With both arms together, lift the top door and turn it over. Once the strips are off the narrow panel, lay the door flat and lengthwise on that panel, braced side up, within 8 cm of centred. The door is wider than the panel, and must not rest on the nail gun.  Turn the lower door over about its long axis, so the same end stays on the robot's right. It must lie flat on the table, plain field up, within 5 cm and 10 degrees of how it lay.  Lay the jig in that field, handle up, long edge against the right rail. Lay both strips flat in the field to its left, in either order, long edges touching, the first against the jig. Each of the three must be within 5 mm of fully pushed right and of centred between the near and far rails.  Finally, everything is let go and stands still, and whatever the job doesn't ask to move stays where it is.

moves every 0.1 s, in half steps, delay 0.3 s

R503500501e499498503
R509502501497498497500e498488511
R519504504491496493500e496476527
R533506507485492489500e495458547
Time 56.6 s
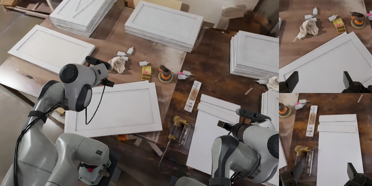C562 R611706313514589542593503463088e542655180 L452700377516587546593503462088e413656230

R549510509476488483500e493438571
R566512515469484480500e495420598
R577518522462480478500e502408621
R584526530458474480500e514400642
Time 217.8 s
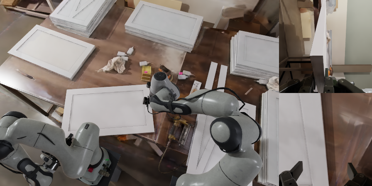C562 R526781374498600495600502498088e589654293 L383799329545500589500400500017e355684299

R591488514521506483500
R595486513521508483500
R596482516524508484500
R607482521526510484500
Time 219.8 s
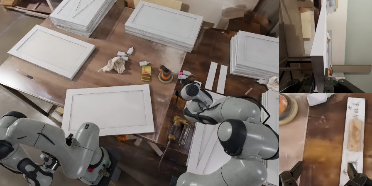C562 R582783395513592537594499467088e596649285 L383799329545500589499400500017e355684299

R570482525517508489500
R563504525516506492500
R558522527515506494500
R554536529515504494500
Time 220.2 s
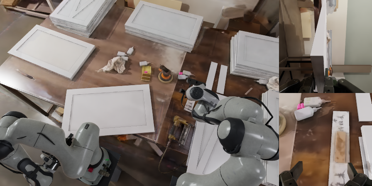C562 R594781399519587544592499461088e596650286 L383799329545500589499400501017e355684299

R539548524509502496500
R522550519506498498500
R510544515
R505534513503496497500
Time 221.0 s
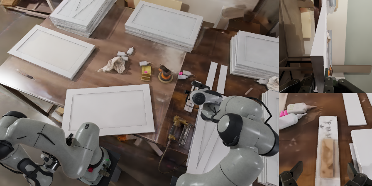C562 R604790403524583550590501456088e600658292 L383799329545500589499400501017e355684299

R510510505502496493500
R510514505502496493500
R510512505502498493500
R510508505502498493500
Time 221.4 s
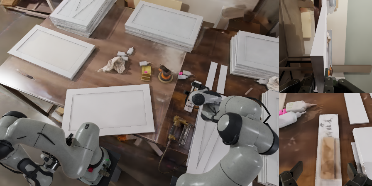C562 R604793403523583551590502456088e601660293 L383799329545500589499400501017e355684300

R510502505502498493500
R510498505502496493500
R510496505502496495500
R510496505502496495500
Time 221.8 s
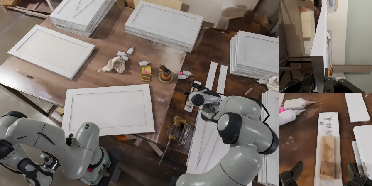C562 R604795403523583550590502456088e602661294 L383799329545500589499400501017e355684300

R510498503502498495500
R506498500
hold
hold
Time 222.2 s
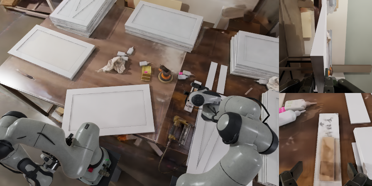C562 R604795404524583551590501457088e602661294 L383799329545500589499400501017e355684300

hold
hold
R502506499500500500460 L497500499500500500539
R503514497500500500460 L498500501500500500539
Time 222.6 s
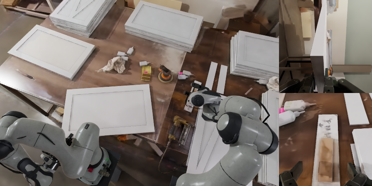C562 R605795404525582552590500457088e602661294 L383799329545500589499400501017e355684300

R503516497500500500460 L498500501500500500539
R504518499498500501460 L500496500502500499527
R502514499499500503460 L491492482504498499514
R503508501499500503465 L483492466
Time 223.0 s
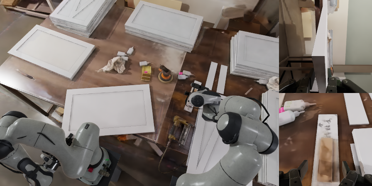C562 R605795403525582552590499457056e602662294 L383799329545502589500400502041e356684300

R501474502501500502479 L475492452
R500444500501500502480 L471492442
R500440500501500502480 L476488449507500497500
R494414496498498501480 L482488449507502495500
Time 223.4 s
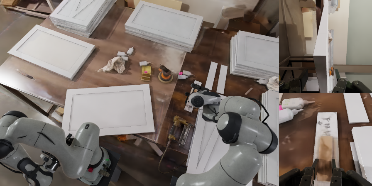C562 R606796403525582552590499457029e602662294 L382800328545503589501400503056e356684300

R488398490 L484488448508504493500
R484396480497494499490 L488490451508506493500
R457410467497492499490 L487490449508506493500
R436428456496488500490 L489494449507504491500
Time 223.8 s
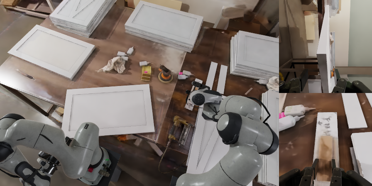C562 R606791406525582552590501456029e601660293 L378800323543504590503400504056e355684296

R422444449494488500490 L491494448507504491500
R413456448494486500490 L496496456506504489500
R410462449496486500490 L502496465506506489500
R410464449496486500490 L507498474506506489500
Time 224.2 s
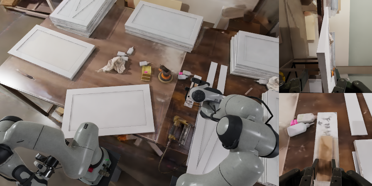C562 R600780405523581553591501459029e597653289 L375799318543505590504400503056e355684294

R435468459497490499490 L509498479507506491500
R437460460497490499490 L511498479507506491500
R435450461497490499490 L509496479507506491500
R427442460497490499490 L506500483505504492500
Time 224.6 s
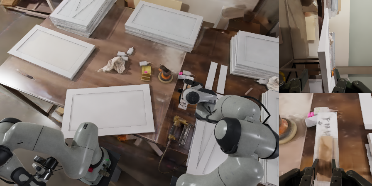C562 R586777401519582554594501466029e593649286 L374799316542505590504400504056e355684292

R441446463497492497490 L503502486504502494500
R440444461499490496490 L502502493
R439444457498490494490
R431442456496488495490
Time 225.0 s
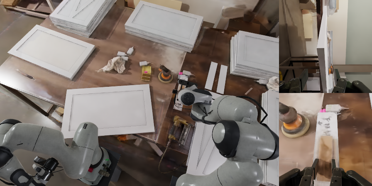C562 R575774398515583554596502471029e589646284 L375799314544501590501400501056e354686291

R446450461496490495490 L500496504
R444454460498490494490 L500496504
R439462459498488494490 L500496504
R428466457498488494490 L500496504
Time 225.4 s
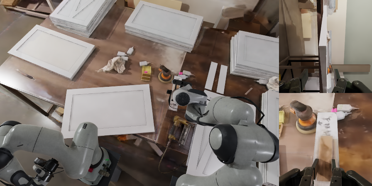C562 R564769396512583554597502475029e585642280 L375799313545500590499400500056e353688290

R445470463498490494490 L499496503
R443476462498490494490 L499496503
R440480461498488494490 L499496503
R429482461498488494490 L499496503
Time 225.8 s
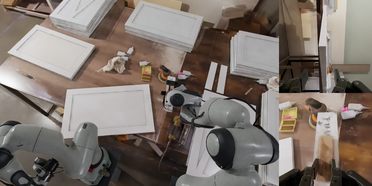C562 R552765392509583555598502481029e581639277 L375799313545500589499400500056e353688290

R447482467498490494490
R444488466498492494490
R442494467498490494490
R432500464498490494490
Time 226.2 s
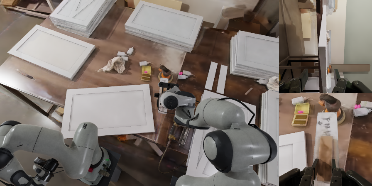C562 R541765389505584555599502487029e578638277 L375799314545500589499400500056e354688290

R447500469500492496490 L504500500
R444510472499494498490 L504502500
R441522474499492498490
R430532473499490498490
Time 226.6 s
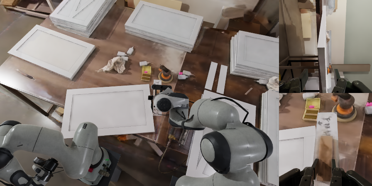C562 R530766385503584554600501493029e575638277 L375798314545500589500400500056e354688290

R441530480498492501490
R435532482498490501490
R428532487498490501490
R418534487498488501490
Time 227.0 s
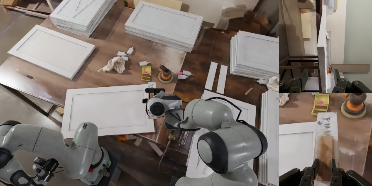C562 R521769381502584554600499497029e573639279 L375798314545500590499400500056e354687290

R433526492499492503490
R438534494499492503490e489528538
R450540498501492502490e490530540
R456544498501494502490
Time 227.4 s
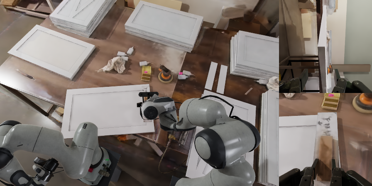C562 R511774377499584554600499503029e571642283 L375799314545500589499400500056e354687290

R463542499
R475540501
R485534506
R492528507498498501490
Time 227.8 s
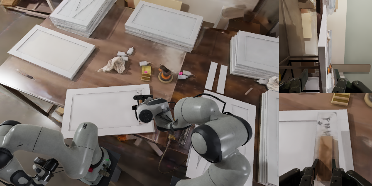C562 R504780375497584554600499506029e570645288 L375799314545500589499400500056e354687290

R496524506
R496520506
R495520504
R495518504
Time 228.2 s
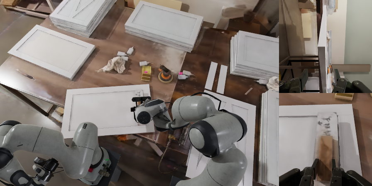C562 R502785375497585553600500507029e569649292 L375799314545500589499400500056e354687290

R493518503
R493512503
R494506502
R495500504
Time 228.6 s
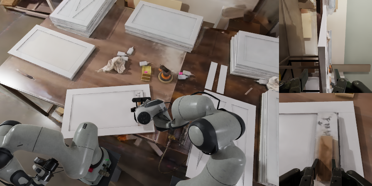C562 R502788375497585553600500507029e570651294 L375799314545500589499400500056e354687290

R497498503
R497498503
hold
hold
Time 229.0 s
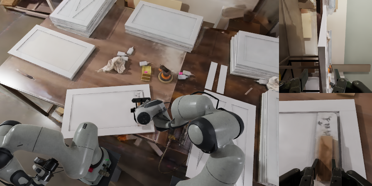C562 R501789376496585553600500507029e570652296 L375799314545500589499400500056e354687290

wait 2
R500506500
R503514501
R503520503
R502524506
R501520508
R499516509
R498510511
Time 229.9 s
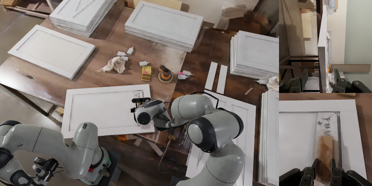C562 R502791376496585553600500508029e570653296 L375799314545500589499400500056e354687290

R499508513
R499506513
R499506513
R499504513
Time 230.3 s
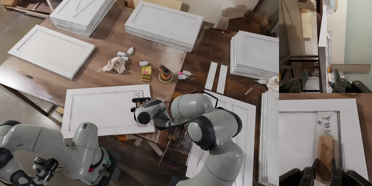C562 R501792378496584553600500507029e570655298 L375799314545500589499400500056e354687290

R500504517
R499506515502498499490
R501508513506498498490
R501510508508498499490
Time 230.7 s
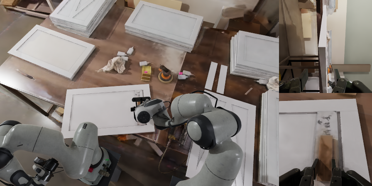C562 R501793379496584553600501507029e570656299 L375799314545500589499400500056e354687290

R500510504509500501490
R507510502
R512510498
R514510497
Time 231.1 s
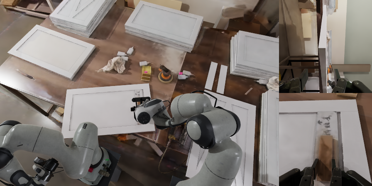C562 R501793380496583556600500508029e570657300 L375799314545500589499400500056e354687290

R519510495
R526510494
R526510494
R526510494
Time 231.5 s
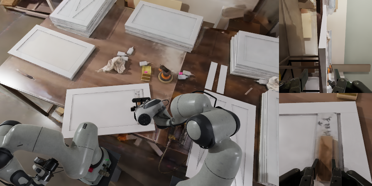C562 R501793381495581558600500508029e570657300 L375799314545500589499400500056e354687290

R523510493
R523510493
R523510493
R523510493
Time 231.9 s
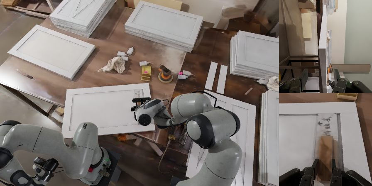C562 R501793381495581558600500509029e570657300 L375799314545500589499400500056e354687290

R523508493
R521508492
R521508492
R518508491
R515508490
R515508490
R515508490
R515508490
R515508490
R515508490
R515508490
R515508490
R515508490
R515508490496502500540
R515508490496502500540
R515508490496502500540
